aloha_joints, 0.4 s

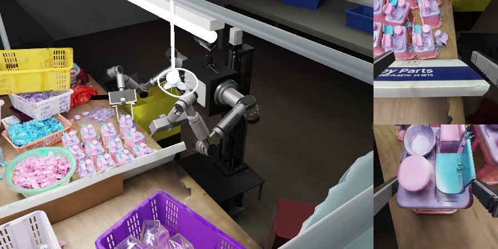R joints 142 -69 -91 -88 65 116 -42, 520 -226 88, 21 63 -75, 94 -33 -1, 77. L joints -158 -79 102 -94 -80 126 25, 518 237 275, 0 -62 -79, -100 0 0, 92. Torso joints 444. Base. Camera 1144 1496 1278, -43 -70 -56, -85 52 0
[-2.749, -1.379, 1.779, -1.633, -1.397, 2.194, 0.444, 1.00, 2.483, -1.208, -1.581, -1.529, 1.135, 2.021, -0.735, 0.84, 0.444, 0.000, 0.000, 0.000]

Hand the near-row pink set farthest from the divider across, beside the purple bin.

[-2.749, -1.379, 1.779, -1.633, -1.397, 2.194, 0.444, 1.00, 2.547, -1.213, -1.574, -1.530, 1.148, 2.073, -0.687, 0.39, 0.444, 0.000, 0.000, 0.000]
